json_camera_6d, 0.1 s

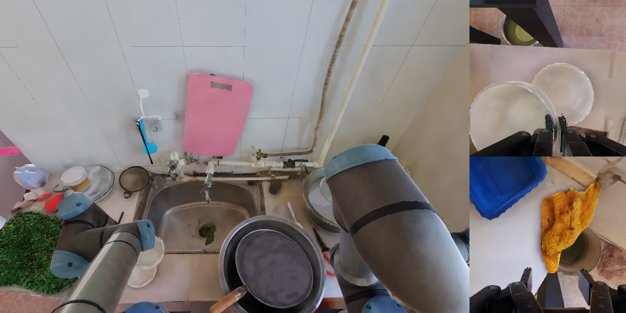R 600 415 806, -1 70 72, 53 61 -59, 57. L -355 335 839, 19 68 71, -98 19 7, 9. Camera 982, 0 -70 -72
{"right": {"position": [0.600, 0.415, 0.806], "rotation": [0.847, -0.377, 0.374, 0.531, 0.609, -0.589], "gripper": 0.057}, "left": {"position": [-0.355, 0.335, 0.839], "rotation": [0.086, 0.709, -0.700, -0.979, 0.191, 0.073], "gripper": 0.009}}

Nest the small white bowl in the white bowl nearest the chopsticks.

{"right": {"position": [0.600, 0.415, 0.805], "rotation": [0.847, -0.377, 0.375, 0.531, 0.609, -0.589], "gripper": 0.056}, "left": {"position": [-0.392, 0.368, 0.843], "rotation": [0.088, 0.706, -0.702, -0.979, 0.192, 0.070], "gripper": 0.000}}
